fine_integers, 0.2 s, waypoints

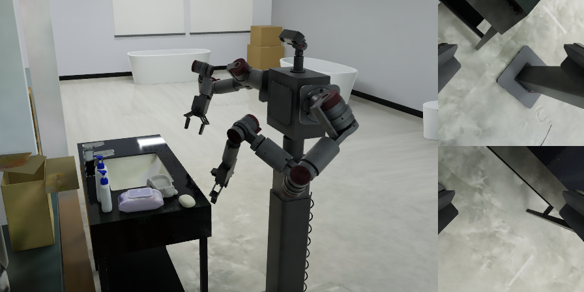R 316 -462 128, 30 1 -95, 63 -75 19, 82. L 416 246 96, 0 -49 -87, -71 -61 35, 82. Camera 928 1682 859, -32 -88 -34, -94 34 0
31595,-46234,12829,28182,10666,4441,8238,41593,24552,9638,24497,-10210,2679,8170

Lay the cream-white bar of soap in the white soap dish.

31594,-46249,12836,28194,10673,4453,8238,43993,20060,9244,23005,-11838,3922,8170
